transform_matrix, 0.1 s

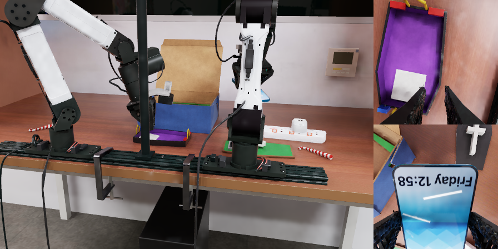R 392 -240 153, 36 20 -91, 50 -86 1, 76. L 137 38 64, 8 -31 -95, -99 -14 -4, 21. Camera -749 -257 367, 93 19 -31, 20 -98 1
right matrix: 0.786 0.505 0.356 0.392 0.464 -0.863 0.199 -0.240 0.408 0.009 -0.913 0.153; gripper: 0.076
left matrix: 0.117 -0.990 0.084 0.137 -0.941 -0.138 -0.308 0.038 0.317 -0.043 -0.948 0.064; gripper: 0.021

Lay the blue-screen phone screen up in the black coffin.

right matrix: 0.726 0.605 0.327 0.352 0.552 -0.796 0.247 -0.215 0.410 0.001 -0.912 0.154; gripper: 0.034
left matrix: 0.169 -0.977 0.128 0.129 -0.884 -0.208 -0.420 0.053 0.437 -0.042 -0.899 0.082; gripper: 0.022
